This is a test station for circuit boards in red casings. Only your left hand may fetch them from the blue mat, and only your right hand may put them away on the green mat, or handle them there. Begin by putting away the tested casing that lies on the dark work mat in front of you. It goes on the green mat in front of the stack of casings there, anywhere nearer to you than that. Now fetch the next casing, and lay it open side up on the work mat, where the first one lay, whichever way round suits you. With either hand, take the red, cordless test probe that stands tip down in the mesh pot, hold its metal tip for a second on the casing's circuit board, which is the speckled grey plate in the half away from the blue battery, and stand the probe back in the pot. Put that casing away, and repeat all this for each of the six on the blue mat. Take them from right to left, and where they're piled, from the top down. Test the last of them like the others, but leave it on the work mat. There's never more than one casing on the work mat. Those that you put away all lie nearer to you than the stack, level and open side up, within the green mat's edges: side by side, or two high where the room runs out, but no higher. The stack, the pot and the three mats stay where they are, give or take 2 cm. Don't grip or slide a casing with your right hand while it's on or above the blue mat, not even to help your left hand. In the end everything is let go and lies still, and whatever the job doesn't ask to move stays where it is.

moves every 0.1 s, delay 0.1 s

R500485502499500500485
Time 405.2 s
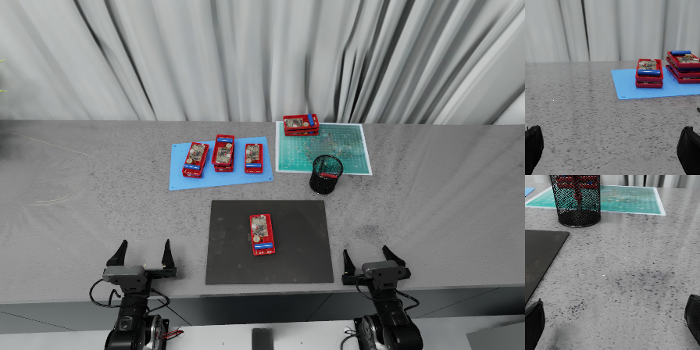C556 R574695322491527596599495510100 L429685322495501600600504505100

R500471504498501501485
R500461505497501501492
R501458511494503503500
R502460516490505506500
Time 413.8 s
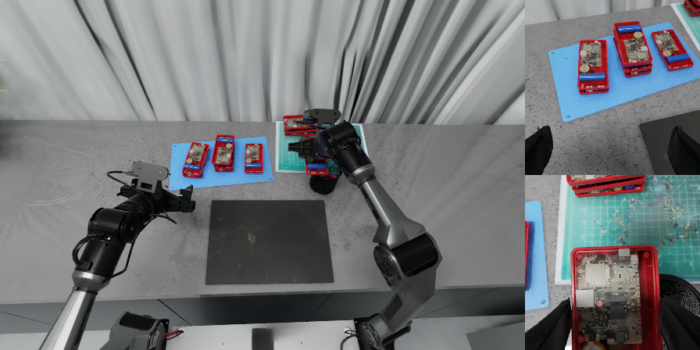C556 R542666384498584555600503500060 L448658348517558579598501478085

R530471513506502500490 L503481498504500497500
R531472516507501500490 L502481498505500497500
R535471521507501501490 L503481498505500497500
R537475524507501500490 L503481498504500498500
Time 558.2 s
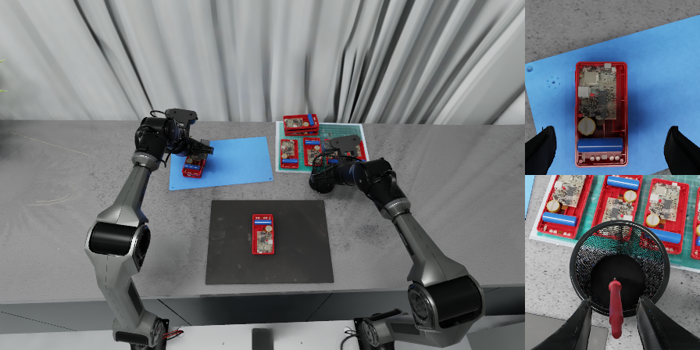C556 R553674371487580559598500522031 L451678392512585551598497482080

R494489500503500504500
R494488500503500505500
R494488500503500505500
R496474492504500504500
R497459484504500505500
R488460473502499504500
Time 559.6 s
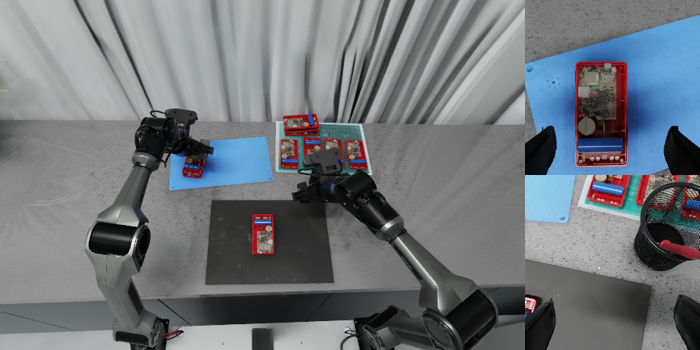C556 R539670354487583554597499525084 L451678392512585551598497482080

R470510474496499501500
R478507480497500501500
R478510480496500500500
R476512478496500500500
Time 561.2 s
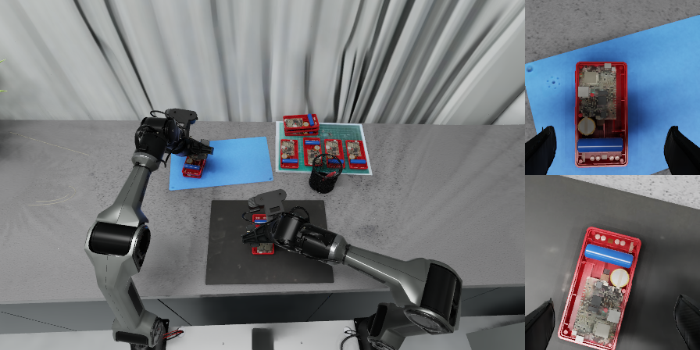C556 R509686332486589544595500530085 L451678392512585551598497482080

R493495496
R495497496
R496498496500501501500
R497499496
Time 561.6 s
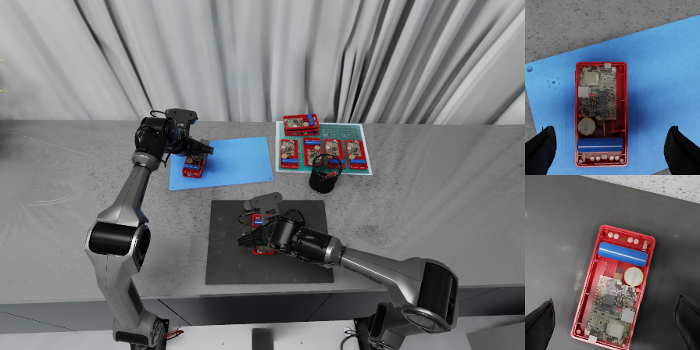C556 R506687331484588544595502530085 L451678392512585551598497482080

R500498497
R501495498
R502493498
R503494498
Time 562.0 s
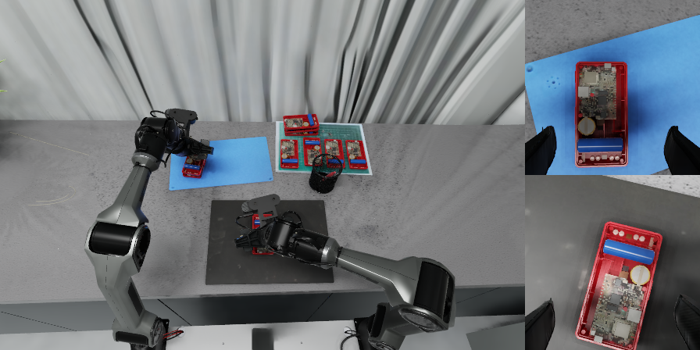C556 R505688330485589544595502530085 L451678392512585551598497482080

R503494499
R503494499
R503494499
R503494499
R503494499
R503494499
R503494499
R503494499
R503495499
R502495499
R501496499
R501496499
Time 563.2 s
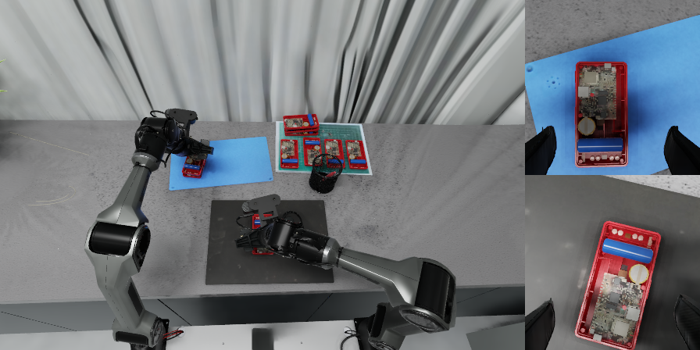C556 R505688330485589544595502530085 L451678392512585551598497482080

R501496500
R501496500
R501496500
R501496500
R501496500
R501496500
R501496500
R500497500
R500498500
hold
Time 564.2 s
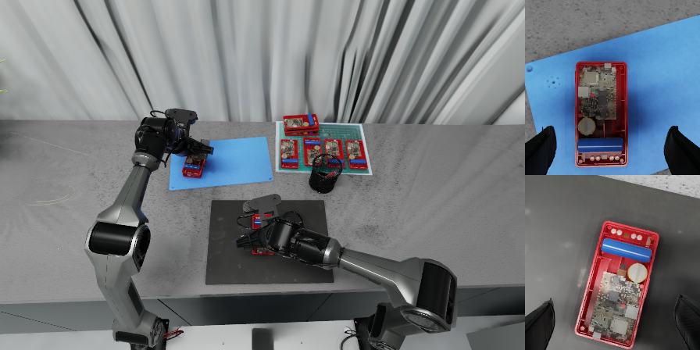C556 R506687330485588544596502529085 L451678392512585551598497482080

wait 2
R500503506500504499500 L499509506500499501505
R500506513500508498500 L497519512501498502505
R500511517499513498500 L496531517502498503500
R501516519499517497500 L495540518502498504500
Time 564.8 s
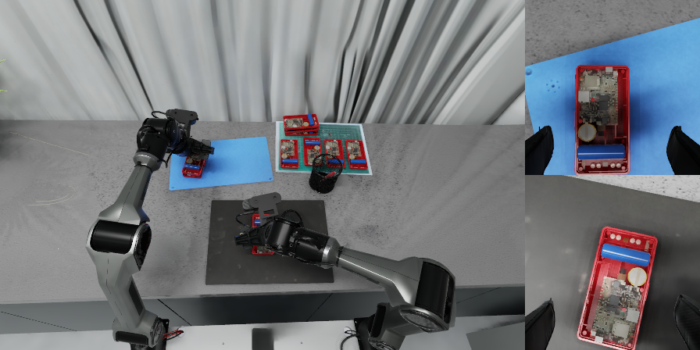C556 R505687331486588545597502525085 L451681394511585552598498482084

R503515516499515497500 L496533514501498503500
R504517515499516497500 L498528508
R505520514499517496500 L500524503
R505528511499513497500 L501519501
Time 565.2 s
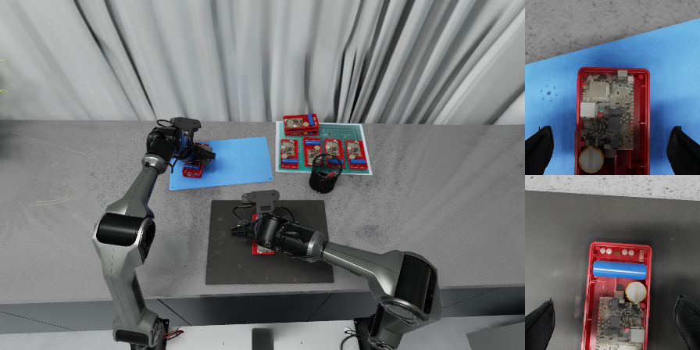C556 R505691336495589546600501510085 L449693398508585553599500484084

R505534507499507497500 L501516500
R505531504499503498500 L501508500
R505527503 L502503500
R505518503499501498464
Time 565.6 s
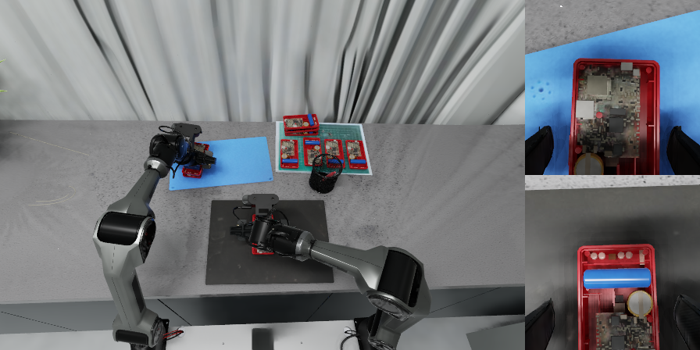C556 R505699337499589546600500501085 L449698398508584553599500485084

R505512503499501498464
R506508502499501497478
R506508501499501497490
R506508501499501497490
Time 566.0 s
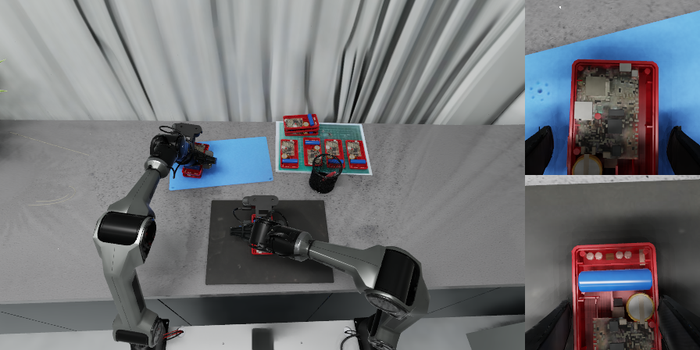C556 R504700337499589546600500501060 L449698398508584553599500485084

R506508501499501497490
R507493503500500498490
R507478504502500500490
R507468505
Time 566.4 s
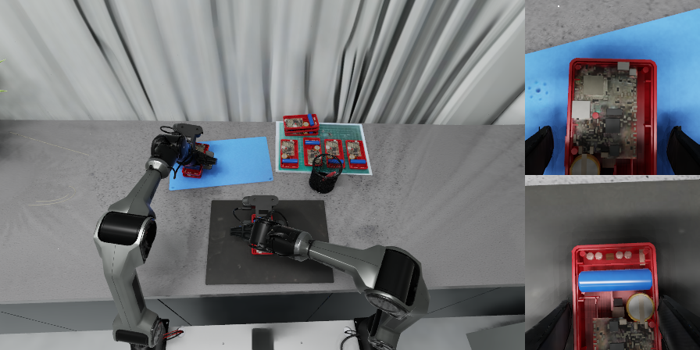C556 R505700338499589546600500502060 L450698398508584553599501484084

R512461512503501501490
R517460518503501502490
R522462522503501502490
R516473516
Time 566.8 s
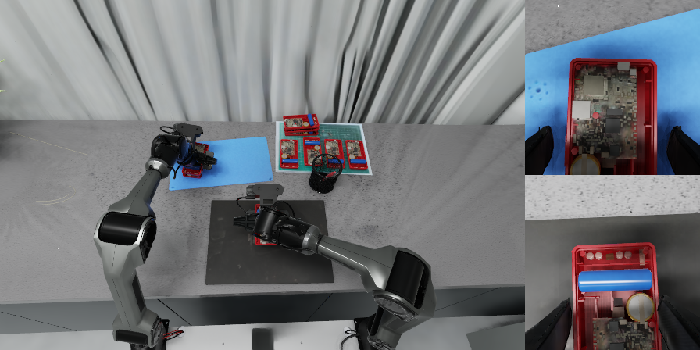C556 R508690342499587549600501501060 L450698398508584553599501484084

R517475519502500501490
R518476523502500501490
R522472529502500502490
R518476523502500502490
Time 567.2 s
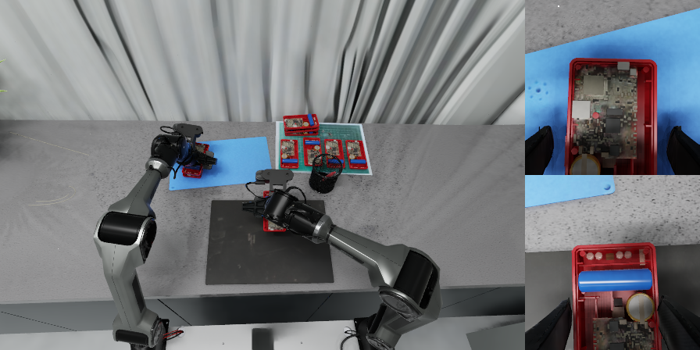C556 R513683349499587550600501500060 L450698398508584553599501484084

R517479524502500502490
R517480528502500502490
R520479535502500502490
R514485527
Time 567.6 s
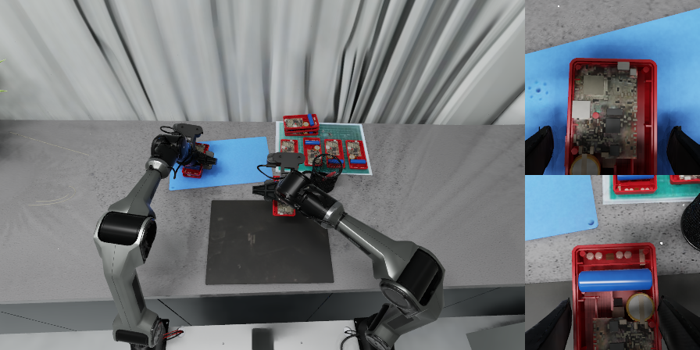C556 R520677358499586551600502498060 L450698398508584553599501484084

R513487527503499502490
R512486530505498503490
R514482537507498504490
R509482533507498504490
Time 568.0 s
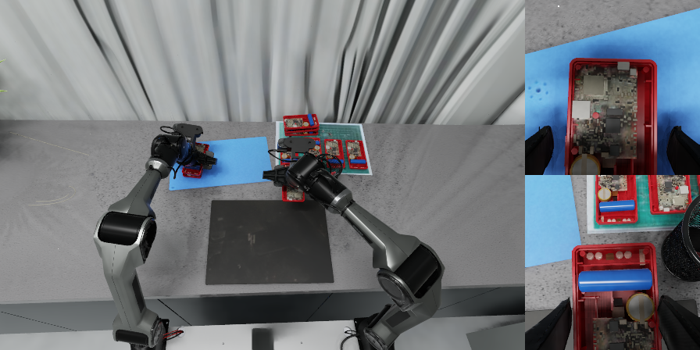C556 R526673367499585553600502497060 L450698398508584553599501484084

R510482534509498504490
R512481536511497505490
R515479541514497505490
R511479535513497505490
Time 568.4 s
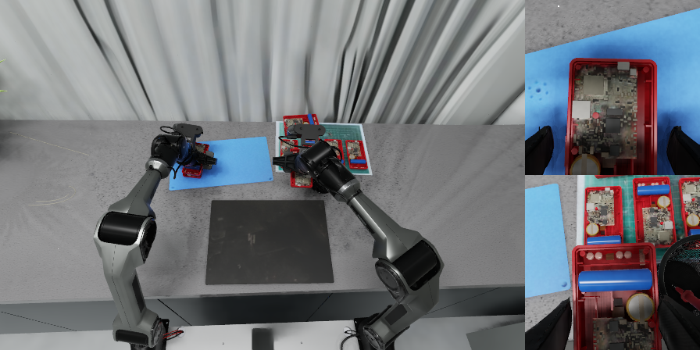C556 R532670377499582558600503498060 L450698398508584553599501484084

R511478534513498504490
R514477536514498504490
R518475540516498504490
R514477534515498504490
